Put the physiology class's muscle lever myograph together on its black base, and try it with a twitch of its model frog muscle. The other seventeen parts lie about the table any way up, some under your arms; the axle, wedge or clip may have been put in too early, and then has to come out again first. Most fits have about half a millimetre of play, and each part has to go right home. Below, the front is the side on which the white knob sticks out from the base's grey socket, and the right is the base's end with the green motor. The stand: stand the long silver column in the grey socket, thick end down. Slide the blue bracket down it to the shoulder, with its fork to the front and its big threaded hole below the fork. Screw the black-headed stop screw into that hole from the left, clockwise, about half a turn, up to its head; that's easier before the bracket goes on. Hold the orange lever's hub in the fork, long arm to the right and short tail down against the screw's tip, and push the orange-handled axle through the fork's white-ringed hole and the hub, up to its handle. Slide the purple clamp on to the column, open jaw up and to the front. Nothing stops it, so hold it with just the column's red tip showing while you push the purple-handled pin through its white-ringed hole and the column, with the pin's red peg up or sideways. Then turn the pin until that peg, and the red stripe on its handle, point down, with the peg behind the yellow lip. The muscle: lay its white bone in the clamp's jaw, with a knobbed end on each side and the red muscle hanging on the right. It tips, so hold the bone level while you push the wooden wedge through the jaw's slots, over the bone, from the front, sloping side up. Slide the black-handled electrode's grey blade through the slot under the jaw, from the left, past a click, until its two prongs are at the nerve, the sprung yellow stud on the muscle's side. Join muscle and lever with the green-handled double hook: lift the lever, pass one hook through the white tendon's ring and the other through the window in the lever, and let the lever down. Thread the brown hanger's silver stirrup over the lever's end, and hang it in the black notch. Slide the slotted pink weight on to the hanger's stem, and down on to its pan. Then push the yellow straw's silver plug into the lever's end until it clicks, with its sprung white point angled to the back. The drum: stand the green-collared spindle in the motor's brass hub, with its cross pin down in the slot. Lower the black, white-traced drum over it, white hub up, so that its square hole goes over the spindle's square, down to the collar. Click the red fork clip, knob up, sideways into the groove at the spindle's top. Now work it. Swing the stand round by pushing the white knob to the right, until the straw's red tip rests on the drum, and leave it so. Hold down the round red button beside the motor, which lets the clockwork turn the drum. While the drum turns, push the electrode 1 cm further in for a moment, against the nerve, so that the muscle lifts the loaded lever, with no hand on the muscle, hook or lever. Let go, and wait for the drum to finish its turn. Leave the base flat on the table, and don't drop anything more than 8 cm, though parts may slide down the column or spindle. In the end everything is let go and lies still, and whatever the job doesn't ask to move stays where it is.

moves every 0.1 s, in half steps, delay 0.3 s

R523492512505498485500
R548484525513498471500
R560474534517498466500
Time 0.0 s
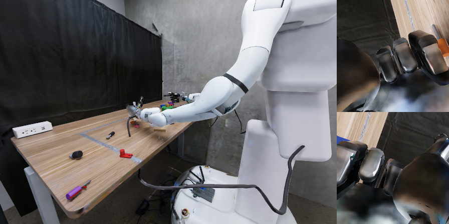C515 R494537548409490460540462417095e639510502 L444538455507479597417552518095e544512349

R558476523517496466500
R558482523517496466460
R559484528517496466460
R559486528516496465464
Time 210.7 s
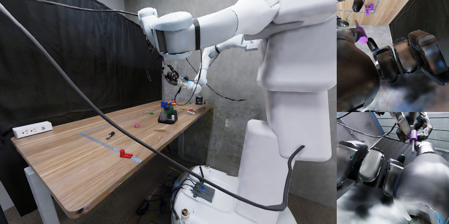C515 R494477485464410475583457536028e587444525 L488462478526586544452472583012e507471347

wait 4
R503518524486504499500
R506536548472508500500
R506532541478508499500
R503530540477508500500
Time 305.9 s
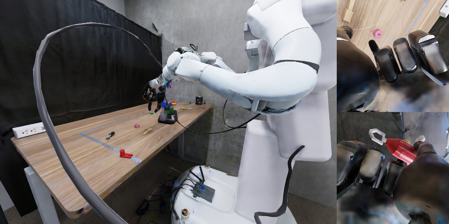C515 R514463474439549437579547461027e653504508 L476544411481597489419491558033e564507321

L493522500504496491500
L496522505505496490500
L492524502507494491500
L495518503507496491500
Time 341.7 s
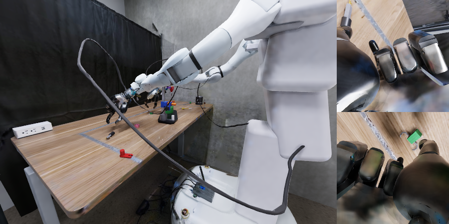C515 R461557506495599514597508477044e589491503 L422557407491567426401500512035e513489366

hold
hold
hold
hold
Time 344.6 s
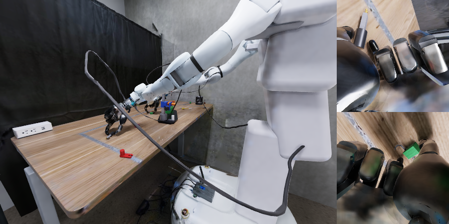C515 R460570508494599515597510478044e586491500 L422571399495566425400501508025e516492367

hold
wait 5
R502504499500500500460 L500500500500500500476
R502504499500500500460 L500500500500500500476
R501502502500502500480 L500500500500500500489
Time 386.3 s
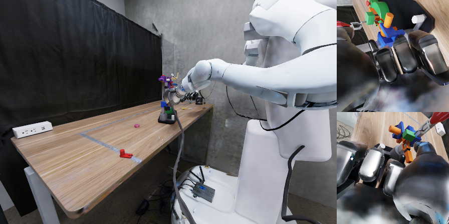C515 R521528478421504439496400498026e655481525 L503524441522514596433574504031e574500311

R532466560515506505500 L456528482487512517500
R523476538509504504500e534476491 L471520487490508511500
R524480537511504503507e541504480 L474518488490508511520
R532476549512506504507 L473518486489512513520
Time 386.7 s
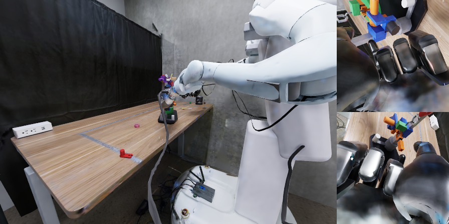C515 R526522487418506443499400491026e662470526 L497528439528524593426567505031e567496308

R534466564516508507505 L464522482486514515511
R526478543509506504500e540538466 L474518488490510511500
R528480544511506503500e538546463 L477514488490508511500
R533474550515506505500 L476518487489512513500
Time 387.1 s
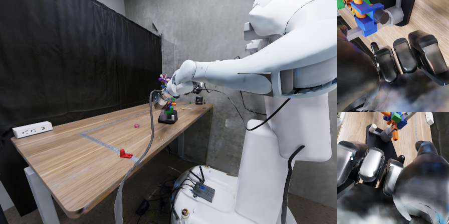C515 R531517495416508446501402483032e671468523 L491531436532533589421561506049e561492307

R539470561519508508500 L469518484487514517500
R527480542512506504500 L478516487490510511500
R530484538512504504500 L481514488490510511500
R538482547517504506500 L477516486489512513500
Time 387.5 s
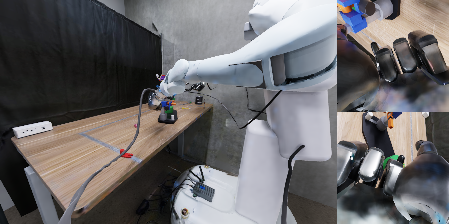C515 R537513505413510451504404474032e679475516 L486534434535543583416553509049e555488307

R547480558520506507500 L471516483487514517500
R533484539512504504500 L481514488490508511500
R534488538514504503500 L482512490492508510500
R543488544519504505500 L479514489489512513500
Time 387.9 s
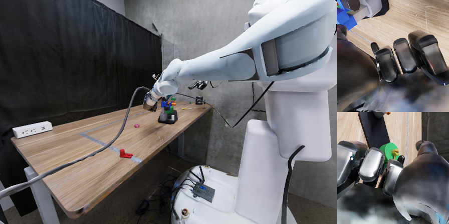C515 R544509514412512455506407463032e686478508 L482536431537552577412546512049e550484306

R552488555523506507500 L472514484486514515500e470476504
R536492537515502505500 L482510490490510511500
R538498533515502502500 L484510489490510511500
R548498541521502504500 L481514488489514513500
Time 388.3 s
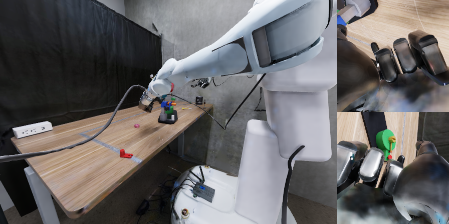C515 R552507523410513459509413452032e693481500 L478538429538561570409539516049e546481307

R559502548525504506500 L476514487487516517500
R539502530514502503500 L482510490490510511500e495508508
R540508527515502502500 L485510490490510511500e496514509
R548510537524502504500 L479510492489512513500
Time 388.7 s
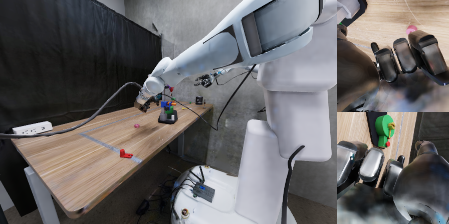C515 R561506531409516462511421440032e699482490 L474540428537569562407531522050e542478308

R561518543525502503500 L473510490489514516500
R558524535524500502500 L476514491486516515500
R560532538526502501500 L478516490484516516500
R557534533523502500500 L477512493486514515500e488512514
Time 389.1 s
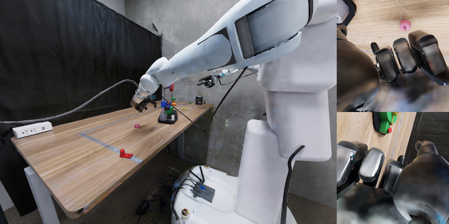C515 R570508538408518465513431429033e704481480 L470542426535577554407524528050e540479310

R555540530522500498500 L478514495486516515500e491518517
R555544530524500497500 L477512497486516515500
R552548529524500497500 L475510497487514517500
R550552528524500497500 L478514499486514515500
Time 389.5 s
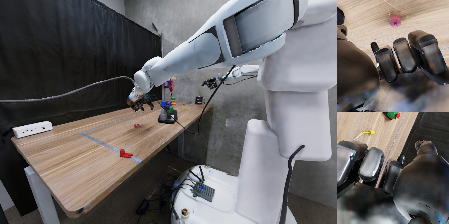C515 R581513545408524469514446417033e709479470 L466545425532586541408516536050e536479312

R550554528523500496500 L478518499486516515500
R549556527523502496500 L478516502486516515500
R544558527525502495500e488524484 L477518504486516515500e482516525
R541560529524502493500 L476518507486516515500e481518527
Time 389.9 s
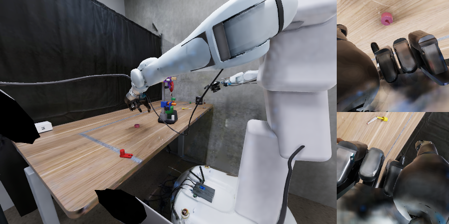C515 R591521551409531474513461409033e709479465 L462546425524592530411509545050e533480316

R539560530524502493500 L476516507488514514500
R537560531524504493500 L475518508486514515500
R535562531521504492500 L477520512485514514500
R531556528519504493500 L479518512488514512500
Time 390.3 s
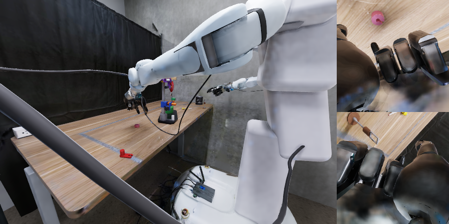C515 R599532557410539481511478403033e707483463 L457550426516597518416504554050e529482321

R522542522516502495500 L484514508491510508500
R509536515510502497500 L485514507491508508500
R498534513507502496500 L486514508491508508500
R495530510507502496500 L488514507492508507500
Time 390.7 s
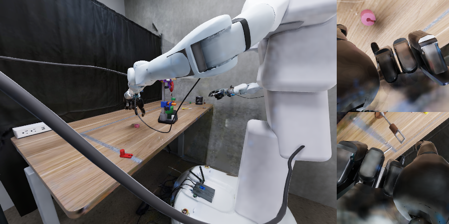C515 R605542562412546488509492401033e704488464 L453553428508599509421501561050e525484326

R493522509506502499500 L489512504494506506500
R497518507504500500500 L490510503496504505500
R496518505503500498500 L493508504
R497516507505502497500 L492506502497504502500
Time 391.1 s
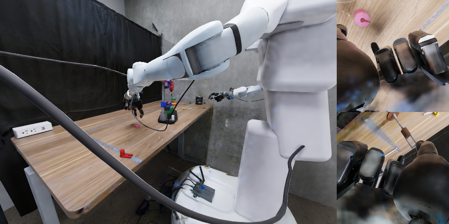C515 R605548564413548492507497400033e701492465 L450555430503600503424500566050e523485329

R496516505 L492506502496504505500
R499516505503500498500 L492506502496504505500
R499512503 L497508502
R499504503 L498504501
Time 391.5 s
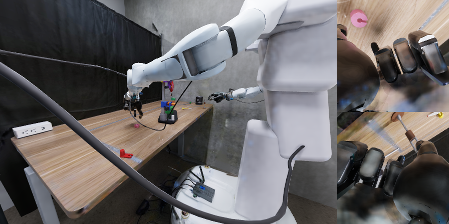C515 R604551565413550494507499400033e700493466 L449556431501600501426500567050e522485331

hold
hold
hold
hold
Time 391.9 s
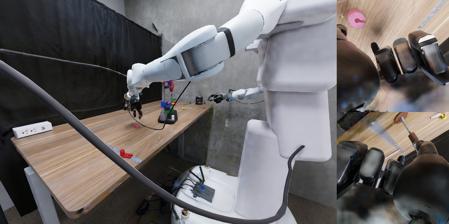C515 R604552565414550494507500400033e698494468 L449557431500600500427500568050e521485332

hold
R482508501500488500500 L494518494498502501500
R464514503500474500500 L492534491498506501500
R474508504499482503500 L498528492
R481512504498488501500 L499526494
R478518499497488499500 L497524499
R473512502500486500500 L499528498500502500500
R484508500500492500500 L499516498
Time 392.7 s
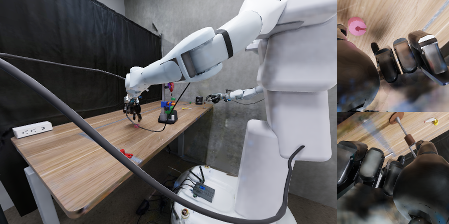C515 R599555565415550483520500402033e695496475 L447562430499600500429500570050e521486334

R490510499 L499514498
R491512496 L500512500
R489512497 L502516499
R492512498 L502516499
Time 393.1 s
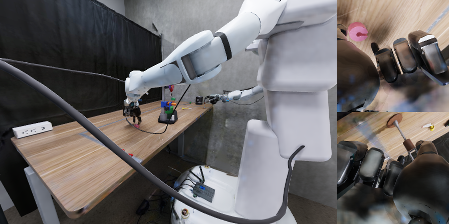C515 R595556566416550477526500403033e692498480 L447566430499600500429499571050e521487335

R491512496 L502516499
R489512497 L501516502
R493508500 L500510500
R498504501
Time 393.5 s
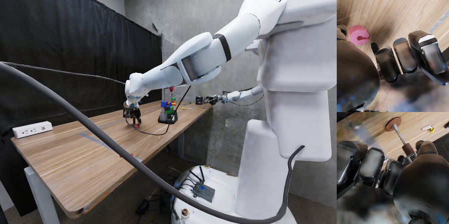C515 R593558565416550477526500404033e691499480 L447569430499600500429499571050e521488336

hold
hold
hold
L500504500500500500487
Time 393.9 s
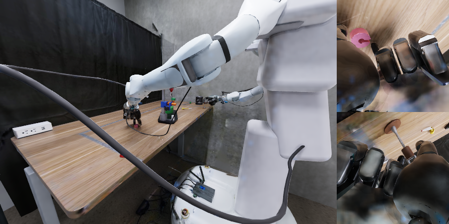C515 R592559565416550477526500404033e690499480 L447570430499600500429500571050e521488336

L500510500500500500487
L500510500500500500494
L503506501
hold
hold
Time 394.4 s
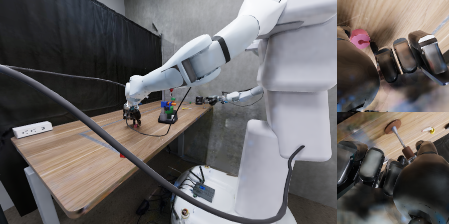C515 R592559565416550477526500403033e690499480 L447571430499600500429499571039e521488336

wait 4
R500500500500500500466 L502502499499500498462
R500500500500500500466 L502502499499500498462
R500500500500500500491 L502502499500500500474
R500500500500500500491 L502502499500500500474
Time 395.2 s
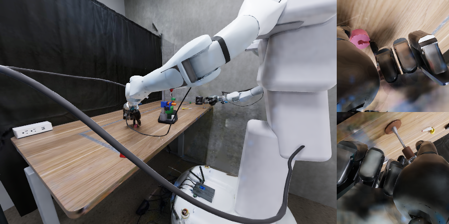C515 R592559565416550477526500403012e690499480 L447571430499600500429499571029e521489337

R500500500500500500491 L501502497500500500474
hold
hold
hold
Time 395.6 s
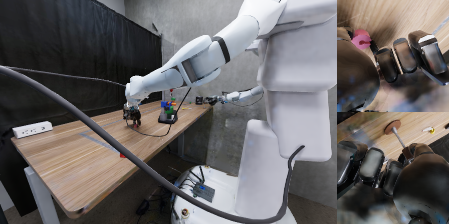C515 R592559565416550477526500403012e691499480 L447571430499600500429499571029e521488335

hold
R486462492501496502491 L498458492505502501490
R470424485499494503491 L495414487510504501490
R448432475499490503491 L496412489517508506490
R437466468501488502491 L504438491524510509490
R431488462498486501491 L520466483525510506490
R452490475498490501491 L513476490516504504490
R452490475499490503491 L526474496517504506490
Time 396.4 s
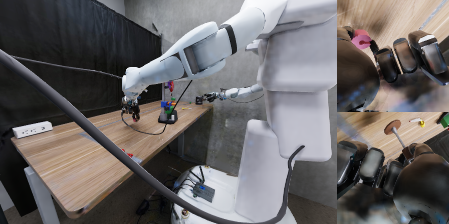C515 R584549561417549473531500405012e693497480 L448559427497599510433491574029e523483329

R445492467499488503491 L547468500523508507490
R432490457499484503491 L559472493525508506490
R452492471500490500491 L538480498516504504490
R455496468500490500491 L543482502515504505490
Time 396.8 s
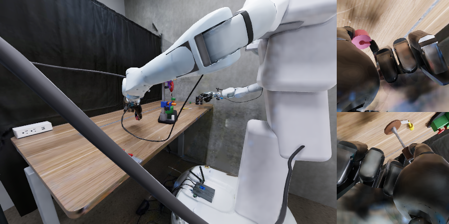C515 R574548555419548467538499407012e690498482 L455555424495597524437478575029e527480321

R449496461498486501491 L556474508519504508490
R439494453499482503491 L572476508520506507490
R457494467501488502491 L554482508514506503490e531502477
R460498464501488502491 L550482510515504505490e534512479
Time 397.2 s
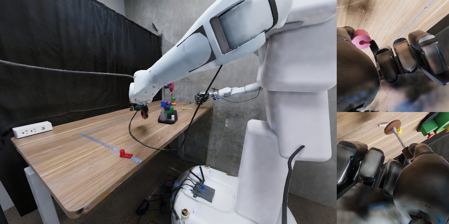C515 R564548549422548460545498411012e687500484 L465552423492593535440467573029e533477314

R453500456500486500491 L553476515519502508490
R443500448498484501491 L568476515520502507490
R460498464498488501491 L548484511513502506490
R462500460500488500491 L549484515513502506490e540522485
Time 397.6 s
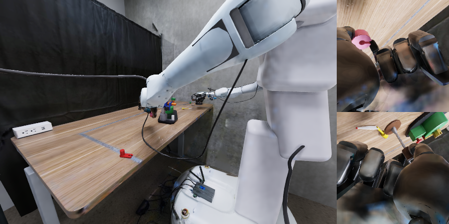C515 R554548540426547452554499416012e683502487 L479550424490588546444457571029e540477309

R458502453500486500491 L556480520516502507490e550532486
R449500442501482502491 L567476523520502507490
R464498459501486502491 L543478516515500505490
R467500457500486500491 L543482521513500506490
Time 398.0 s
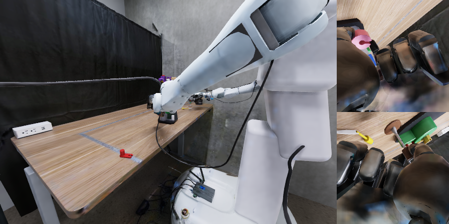C515 R547548533429547447560498420012e679503489 L489549426489584553447450568029e546478306

R463504450500484500491 L552480529517500509490
R454502439501482502491 L567480534519500508490
R468500459501488502491 L549486524512500504490
R469498456500488500491e481502516 L544486530515500505490
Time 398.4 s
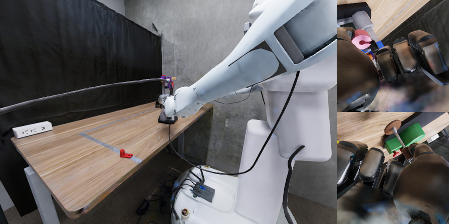C515 R539549524435547440567499426012e675505491 L499546430485578561450441563029e553482304

R464500447502484499491e477502516 L547482539517500509490
R456498435503482501491 L563484546519500508490
R470498455501488502491 L540482532513498506490
R470498455500488500491 L533484539513498506490
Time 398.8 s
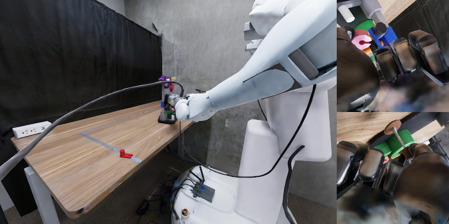C515 R533549514441547434574499433012e670507493 L510546436482572568452434558029e559488305

R465496446503484501491 L535482551517498509490
R457494437503482501491 L547484563520498509490
R470494455501486502491 L527490542513498506490
R472494456501488502491 L521490546513496506490
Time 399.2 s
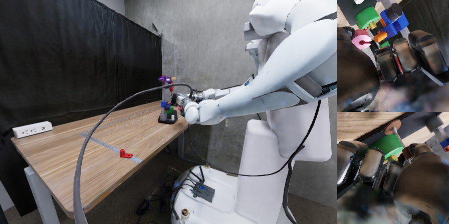C515 R526549504447548430580500440012e665508495 L520544443478564574456426551029e566495308

R465492449503486501491 L515486561513494511490
R461488439503484501491 L525486569515496510490e511548554
R470488455503488501491 L514488550511498507490e501532541
R476492463502490499491 L504492523507500503490
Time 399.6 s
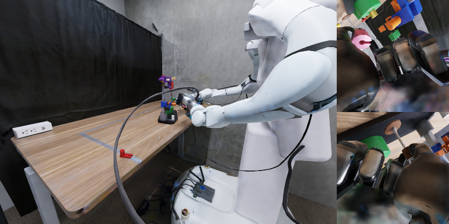C515 R520548495454549426585501448012e659510496 L526543454473556578459420543029e571503315

R478494467500492500491 L495492508
R480492467501494502491 L492492502
R486496473 L492490502
R488494477500496500491 L494490501
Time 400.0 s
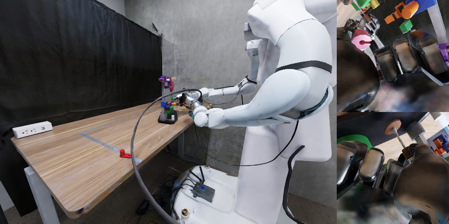C515 R514547487459549423589502454012e654512497 L528543459471552580460417540029e572508320

R489492481e491498508 L495490503
R489494486500496500491 L495492503
R492496486 L496494500
R492496486501496502491 L497496499
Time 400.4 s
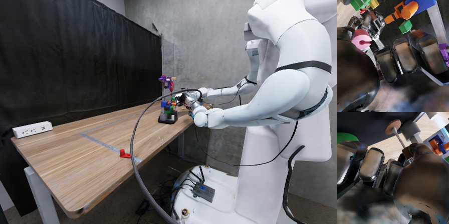C515 R512546482461550422590502456012e651512496 L528542460471552581460417539029e572508321

R493498485
R494496490
R497498495
hold
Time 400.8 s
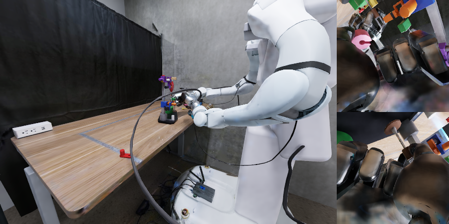C515 R510546480462550422591502458012e650512497 L528541460471551581461417539029e572508321

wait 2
R498496497501498497491
R498496492502496496491
R497494490501494497491
R498496489
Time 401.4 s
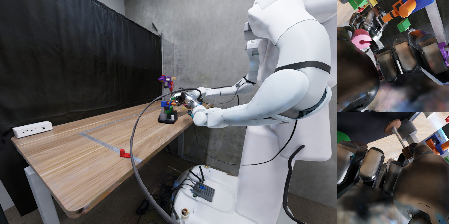C515 R510546479463550422591502458012e649512497 L528541460471551581461417539029e572508321

R497500490
R498502489
R496500489
R497498490
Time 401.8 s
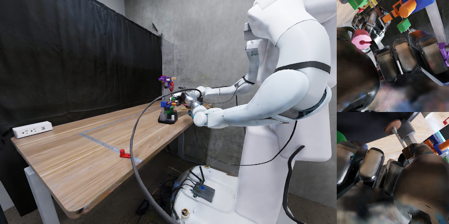C515 R509545477466551421592501460012e648512497 L528541460471551581461417539029e572508321

R496498489
R497500490
R498500492
hold
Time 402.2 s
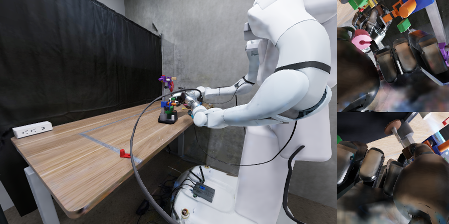C515 R508545476466551421592501460012e648513497 L528541460471551581461417539029e572508321

hold
hold
hold
R497500495
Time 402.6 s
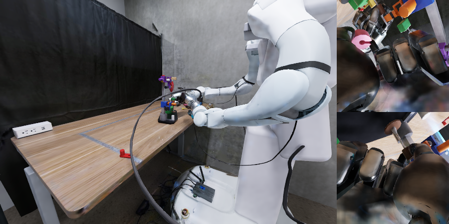C515 R508545475466551421592501461012e647513496 L528541460471551581461417539029e572508321

R496500489
R497500490502498499491
R497500490
R496500489
R497502490
R496500489
